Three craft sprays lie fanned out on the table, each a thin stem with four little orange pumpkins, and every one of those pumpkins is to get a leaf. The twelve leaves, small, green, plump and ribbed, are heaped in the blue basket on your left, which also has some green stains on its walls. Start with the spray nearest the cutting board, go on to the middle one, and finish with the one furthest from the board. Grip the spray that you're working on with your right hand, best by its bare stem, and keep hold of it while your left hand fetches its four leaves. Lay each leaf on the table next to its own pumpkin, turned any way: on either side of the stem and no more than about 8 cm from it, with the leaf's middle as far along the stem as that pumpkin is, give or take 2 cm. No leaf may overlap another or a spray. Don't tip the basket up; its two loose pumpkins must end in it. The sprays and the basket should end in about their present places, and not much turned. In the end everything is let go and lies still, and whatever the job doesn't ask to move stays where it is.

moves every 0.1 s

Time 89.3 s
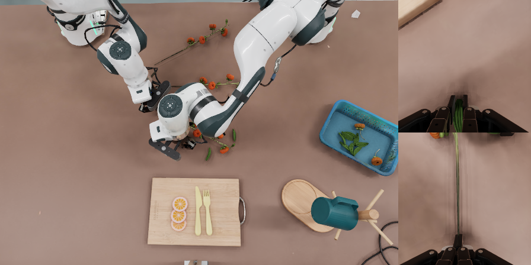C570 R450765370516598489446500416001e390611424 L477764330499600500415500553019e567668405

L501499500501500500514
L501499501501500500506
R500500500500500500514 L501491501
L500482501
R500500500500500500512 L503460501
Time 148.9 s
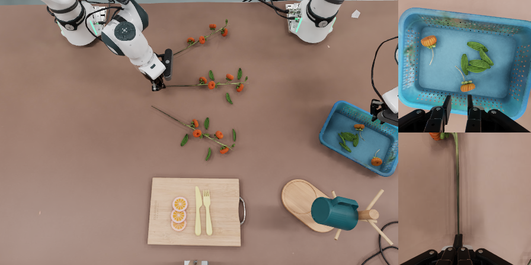C570 R456764396520598499498500400001e388608429 L655733341503600499409503542026e629599437

L499507497502501504500
L499507497502501504500
L499507497502501504500
L500506496502501503500
L500505496
L499503497
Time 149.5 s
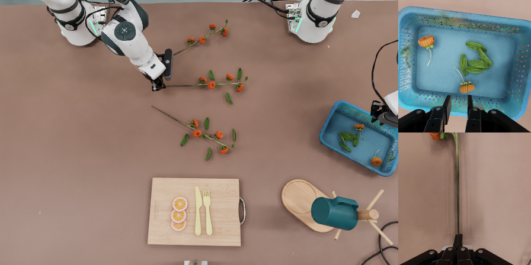C570 R456764396520598499498500400001e388608429 L655735341500600501410499543026e630600434

L498501499
L498499500
L498498501
L499497502
L499497502
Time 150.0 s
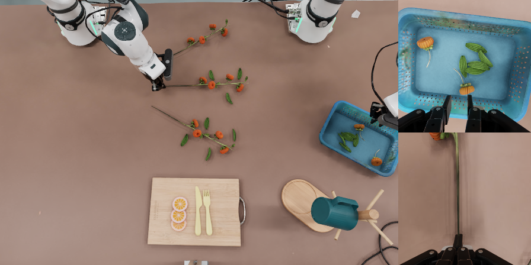C570 R456764396520598499498500400001e388608429 L655735340499600501410499543026e629600433

L499497502
L499497502
L499497502
L499497502
L496502494
L493506487
L487519472
L483532458
L486549458500499499500
L491563462
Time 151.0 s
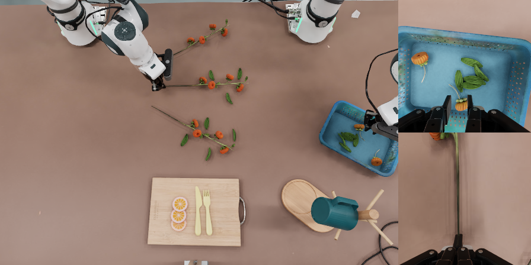C570 R456764396520598499498500400001e388608429 L649740333498600500410498544026e629603426

L498567473500498497500
L502564483500498498500
L504551488
L504539491
L505527491
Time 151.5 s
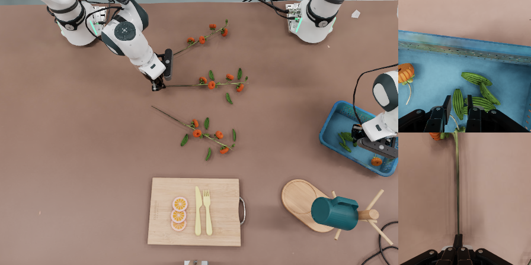C570 R456764396520598499498500400001e388608429 L648758329499600502410498543026e628612412

L504521492
L503517493
L503515493
L502513494
L503512494
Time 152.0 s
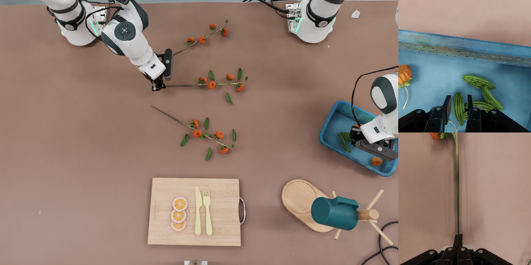C570 R456764396520598499498500400001e388608429 L648761329499600501409498542026e628614410

L503511494
L503511494
L503510494
L502510495
L501507497
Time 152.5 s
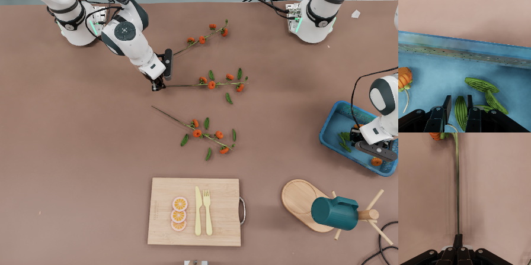C570 R456764396520598499498500400001e388608429 L649763327499600500409499542026e628615409

L500504498
hold
L500498500
L500497500
L500497501
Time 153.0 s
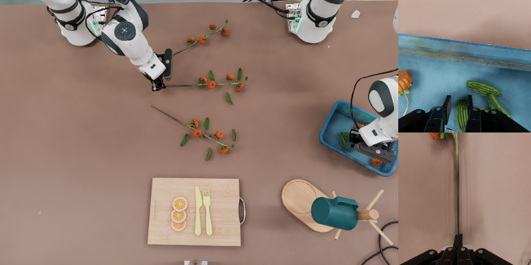C570 R456764396520598499498500400001e388608429 L649764327499600500409499542026e628616408

L500498502
L499498502
L499498502
L499498502
L499498502
L499498502
L499498502500500500473
L499497502500500500473
L499497502500500500475
L499498502500500500490
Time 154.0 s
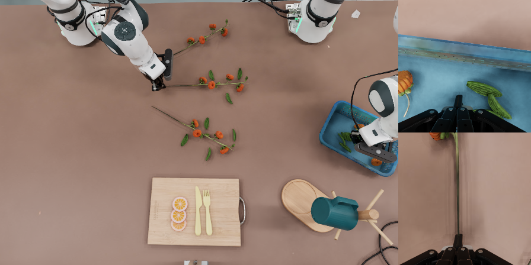C570 R456764396520598499498500400001e388608429 L649764326499600500409500542000e628616408

L499490503
L499482503
L500462504
L500446504
L501443505
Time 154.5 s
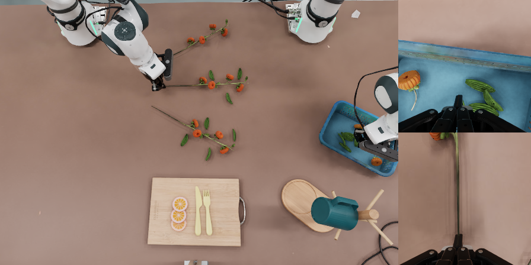C570 R456764396520598499498500400001e388608429 L648757325498600499409498542000e628612412

L503447506
L505463508502500497500
L506479508502500496500
L507493507502500495500
L507501505502500495500
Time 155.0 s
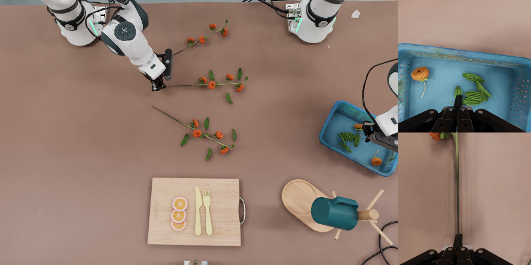C570 R456764396520598499498500400001e388608429 L647741326496600499410497543000e628606421

L507503504502499495500
L508503503502499495500
L509502502502499495500
L509502501501499496500
L507501501501500496500
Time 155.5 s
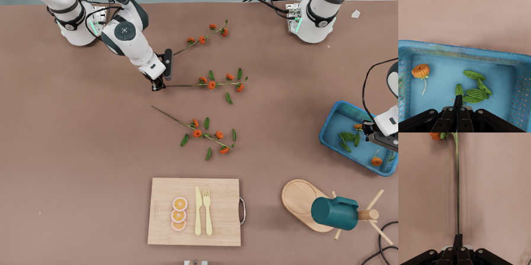C570 R456764396520598499498500400001e388608429 L648741327498600500410498543000e628606422

L505502500
L502502500
hold
hold
L501501499
L501501499
L501501499
L501501499
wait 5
L500500498
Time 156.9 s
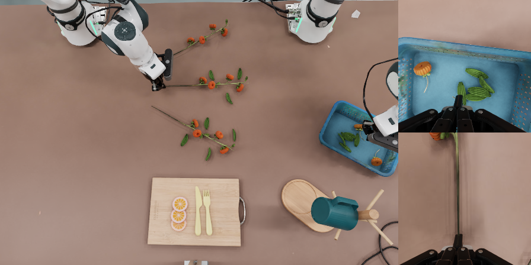C570 R456764396520598499498500400001e388608429 L649742328500600500410500543000e628606421

L501503499500494500514
L502506499500488500509
L502512499500475500523
L502516499499464500511
L500517498499463501524
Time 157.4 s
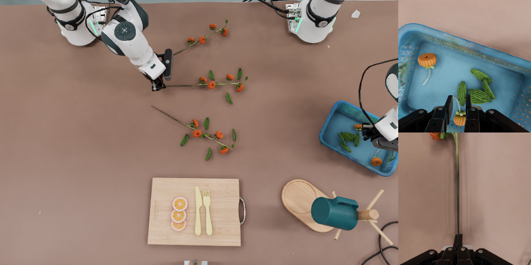C570 R456764396520598499498500400001e388608429 L650745328501600501402501519023e628607420

L498517498499466501512
L496522498499477502511
L494527498499486503500
L494533497499492503500
L494537497499495503500
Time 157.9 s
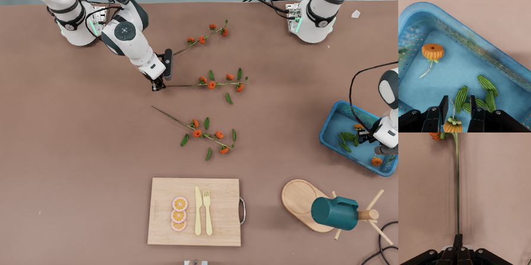C570 R456764396520598499498500400001e388608429 L651752328502600501400502497035e627610415

L493533497499496503500
L492528496499497503500
L492520494498498503500
L493514493498498503500
L494509493498498504500
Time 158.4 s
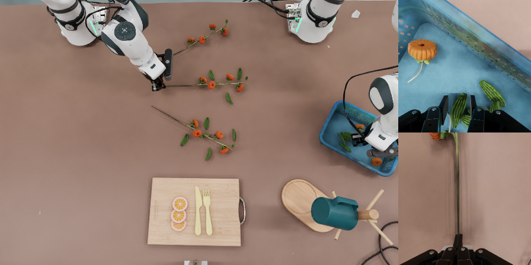C570 R456764396520598499498500400001e388608429 L651763329503600502400503496035e626615409

L494507494499497504500
L494504494499498504500
L494503494498498504500
L494502495498498504500
L494501495498498504500
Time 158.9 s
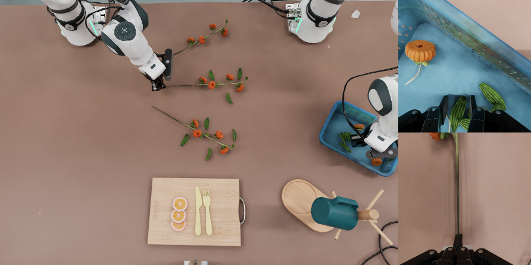C570 R456764396520598499498500400001e388608429 L651764329503600501400503495035e626616408

L494501496499498504500
L494501496499498504500
L496501496499499503500
L498501497
hold
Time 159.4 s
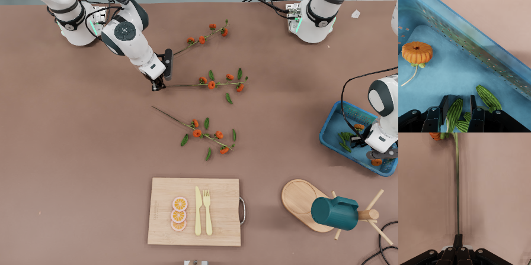C570 R456764396520598499498500400001e388608429 L650764328500600500400500493035e627616408

hold
hold
L499499500500500500464
L499499501500500500464
L500499501500500500466
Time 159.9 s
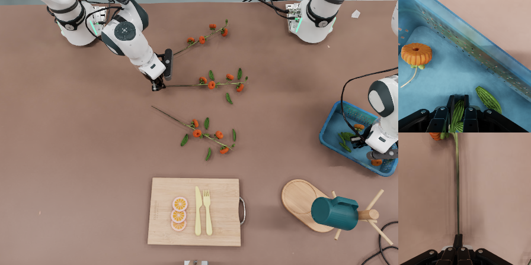C570 R456764396520598499498500400001e388608429 L649764327500600500400500494010e627616408

L500499501500500500482
L502492504
L502483504
L502462504
L501442505
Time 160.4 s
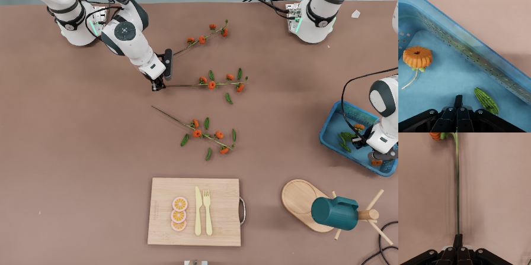C570 R456764396520598499498500400001e388608429 L649761326499600499400499493000e627615409

L501434506
L501435508
L502451510
L502468512502500497500
L502484513502500497500
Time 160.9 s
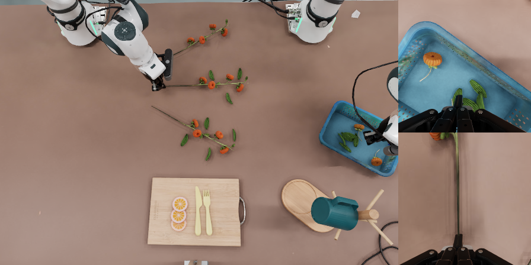C570 R456764396520598499498500400001e388608429 L649743324496600498400496494000e627608419

L502493513502499496500
L502496513503499496500
L502496512502499496500
L503495511502499496500
L504495511502499496500
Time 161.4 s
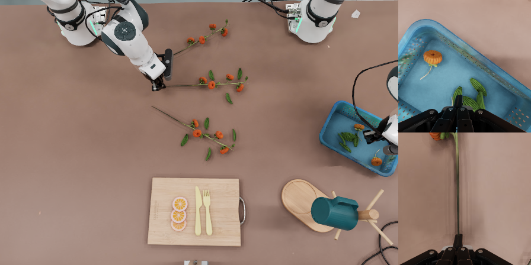C570 R456764396520598499498500400001e388608429 L649744325498600499400498494000e627607419

L502494510502500497500
L501494508
L500494505
L500496503
hold
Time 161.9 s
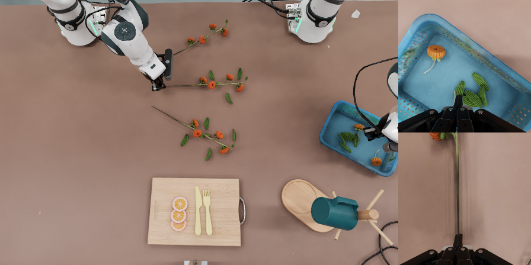C570 R456764396520598499498500400001e388608429 L649742328500600500400500494000e627606421

hold
L500502499
L500502498
L500502498
L501502498
L501502498
L501502498
L500502498
L501502498
L497503497500493501514
L494504496499487501506
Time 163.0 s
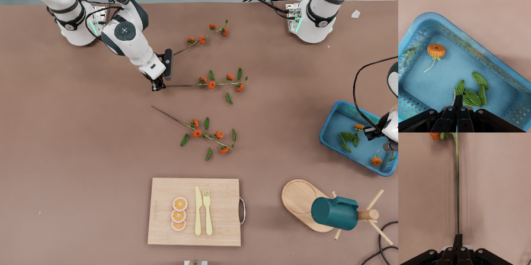C570 R456764396520598499498500400001e388608429 L649742328500600501400500493001e627606421

L490506494499472503515
L486509492498461505500
L484512491497453507519
L485514490495451507510
L489515492495457506512
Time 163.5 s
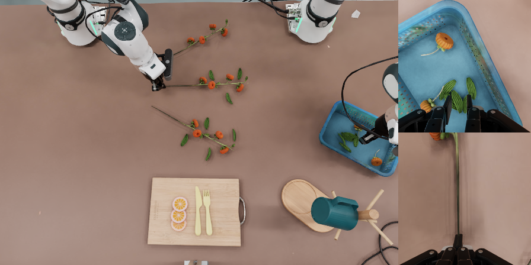C570 R456764396520598499498500400001e388608429 L645744326496600498417495445025e626607420

L491515494495464505500
L492523494496477504500
L493530494497486503500
L494538493498492502500
L494543493498495502500
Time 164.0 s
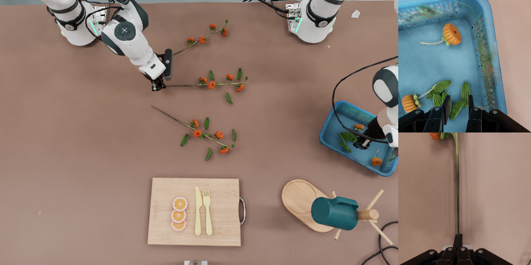C570 R456764396520598499498500400001e388608429 L643752326495600495432493427029e624609416

L494539492498496502500
L495533491498498502500
L498524489498498502500
L500517488497499503500
L500512489497499503500
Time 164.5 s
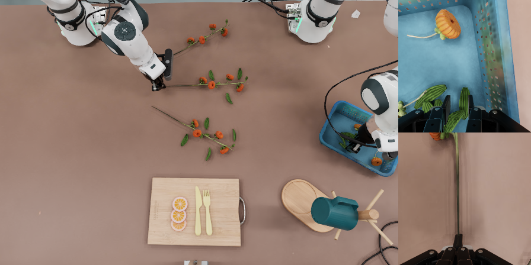C570 R456764396520598499498500400001e388608429 L642762326495600495433493426029e623614409

L500510490497499503500
L500509492497499502500
L500509492497499502500
L500509493498499502500
L500509493498499502500
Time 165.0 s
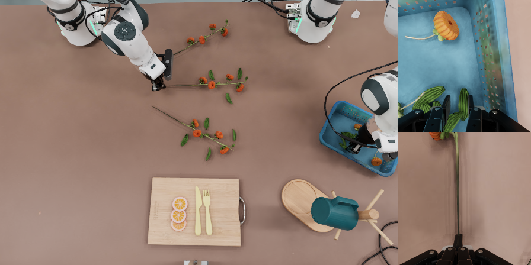C570 R456764396520598499498500400001e388608429 L641763325495600494433492426029e624615409

L500509493498499502500
L500508494
L501507496
L501504498
L500500500
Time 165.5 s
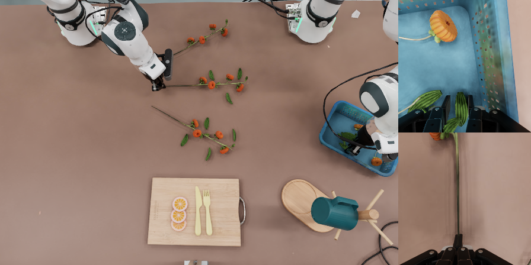C570 R456764396520598499498500400001e388608429 L641765324493600493434490426029e624616407

hold
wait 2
L500500500500500500471
L500500500500500500471
L500500500500500500472
L499500500500500500481
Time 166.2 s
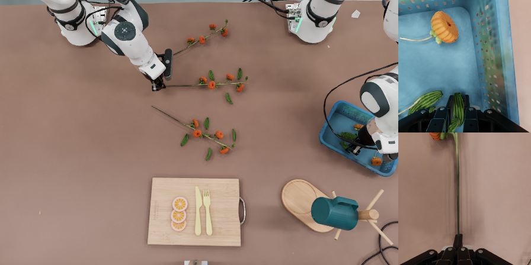C570 R456764396520598499498500400001e388608429 L642765324493600493434490425018e624616407

L502498495500501500481
L505496490500501500481
L507484487
L509472486
L509454492
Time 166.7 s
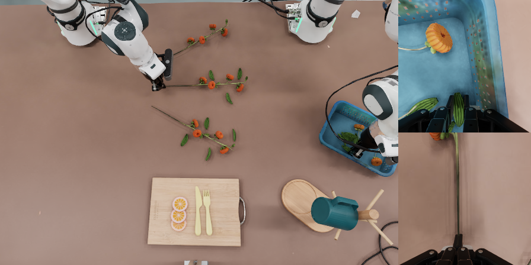C570 R456764396520598499498500400001e388608429 L643763320493599492434489426018e625616407

L509439500
L507435507
L505437513
L502450515
L500464517503499498490
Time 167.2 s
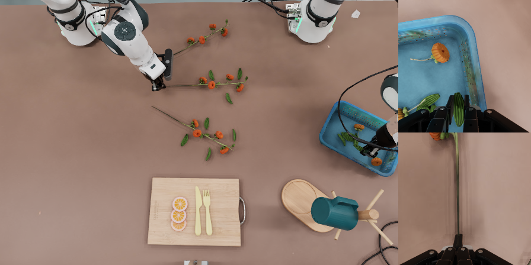C570 R456764396520598499498500400001e388608429 L646748317491599491433487427018e626611413

L499478518503499498490
L499485518503499498490
L500488518503499498490
L501487517503499497490
L501486516502499497490
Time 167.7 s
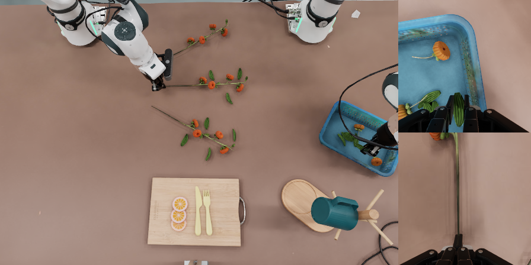C570 R456764396520598499498500400001e388608429 L645746317491599491433488427018e626610415

L501486515502499497490
L500486513
L500487510
L500491506
L501495502
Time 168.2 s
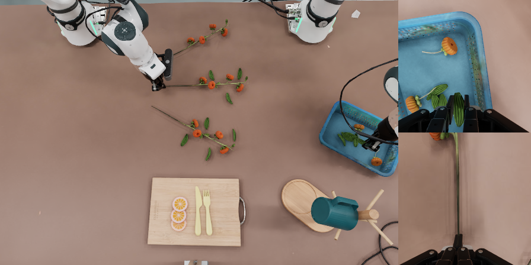C570 R456764396520598499498500400001e388608429 L645742321494600493434491426018e625607419

L501500500
L500503498
L500504497
L500503496
L501503496
L501503496
L501503496
L501503496
L501503496
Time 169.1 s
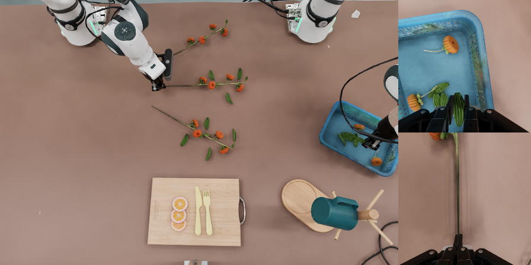C570 R456764396520598499498500400001e388608429 L645742322494600493433491426018e625607420

L501502496
L501501495
L501500496
L500500497
hold
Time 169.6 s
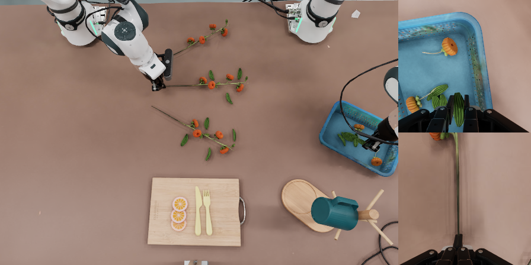C570 R456764396520598499498500400001e388608429 L646743321494600493433491426018e625607419

hold
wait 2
L492499504
L484498507
L462497516500502500490
L442495526501505500490
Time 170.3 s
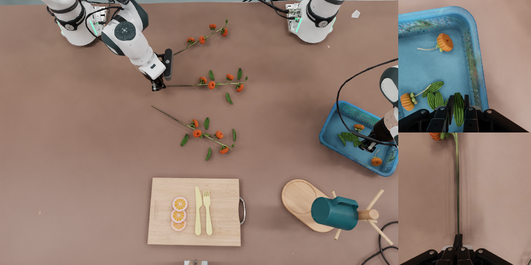C570 R456764396520598499498500400001e388608429 L640743321494600494433491426018e624607419

L423492536501508500490
L413488543500511500490
L412485547500513500490
L414484549500514500490
L418484548500515500490
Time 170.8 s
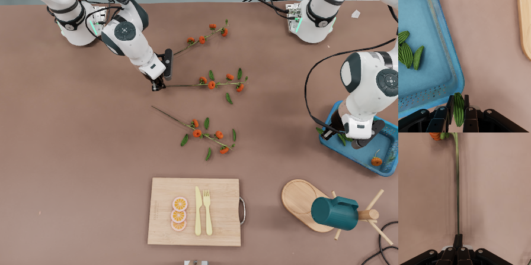C570 R456764396520598499498500400001e388608429 L607742332495600496423494437018e617603427

L420486547500516500490
L421487545500517499490
L422489544500518499490
L422489543501518499490
L423490543501519498490
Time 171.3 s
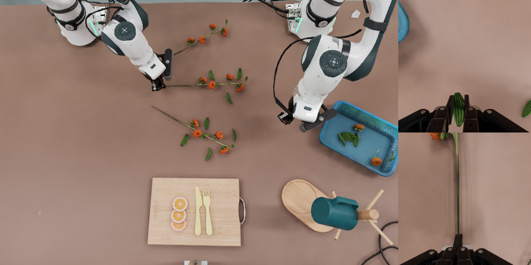C570 R456764396520598499498500400001e388608429 L574740346495600497410494456018e612601434

L425490543501519498490
L426489541501519497490
L425489539502518497490
L424489536502518497490
L422492534502517497490
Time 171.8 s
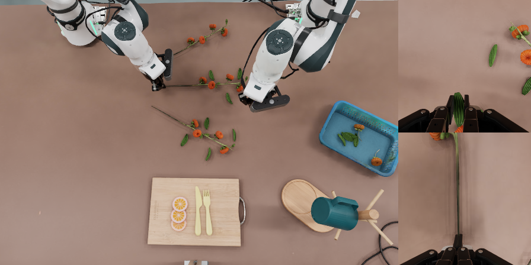C570 R456764396520598499498500400001e388608429 L542736361496600499402496479018e605601436

L421496532501516497490
L419501530501515496490
L418504529502514496490
L426515526502512496490
L433525521502510497490
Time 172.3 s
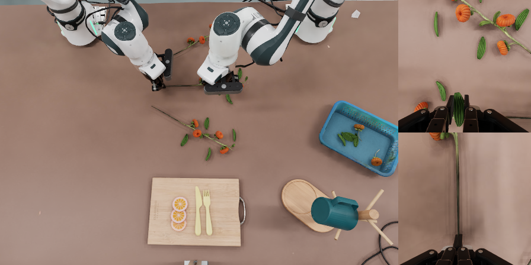C570 R456764396520598499498500400001e388608429 L511736375498600499400498497018e595606434

L450544515501507497490
L463557510501504497490
L477562504501502498490
L486561500
L494548496
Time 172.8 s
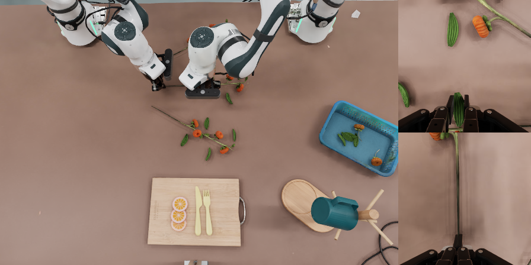C570 R456764396520598499498500400001e388608429 L499756380499600501400499502018e582617426

L498536494
L500522494
L500513495
L500506496
L500503496
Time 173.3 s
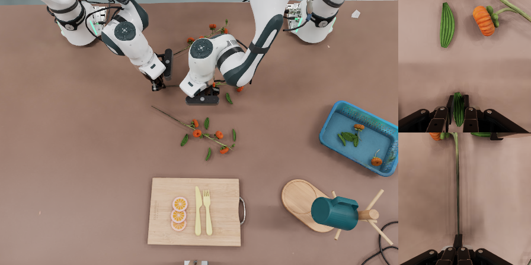C570 R456764396520598499498500400001e388608429 L499765379499600502400499501018e578622422

L501502497
L501501497
L502501497
L502501497
L502501497
L501501497
hold
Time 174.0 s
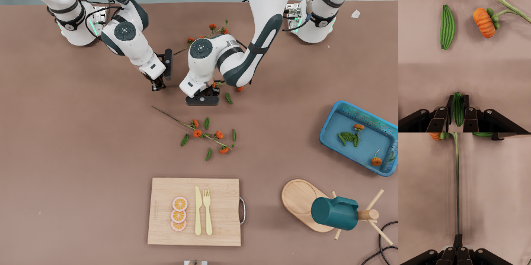C570 R456764396520598499498500400001e388608429 L499765379500600501400500502018e578622422

hold
hold
hold
hold
L500500500500500500514
L500500500500500500514
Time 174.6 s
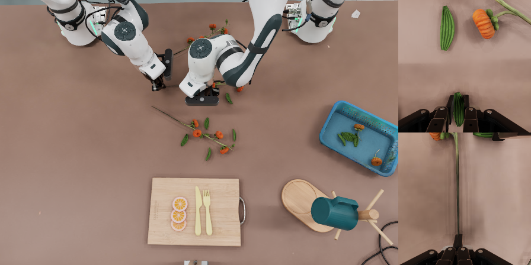C570 R456764396520598499498500400001e388608429 L499765378500600500400500502018e577622422

L500500500500500500514
L500499500500500500506
R500500500500500500514 L500490501
L500481501
R500500500500500500512 L502457501
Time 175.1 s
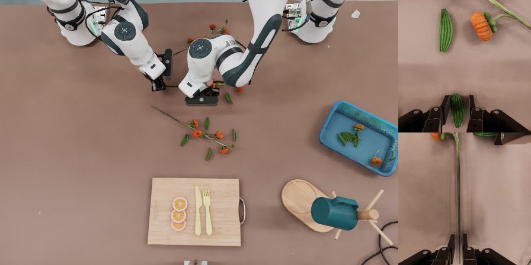C570 R456764396520598499498500400015e388608429 L498765378500600500400500502031e577622422

L506435502
R500492500500500500509 L518421502
R500485500500500500509 L530417502502501500500
R500470502500500500516 L551431501503502500500
R498456503501499500507 L568449501504503500500
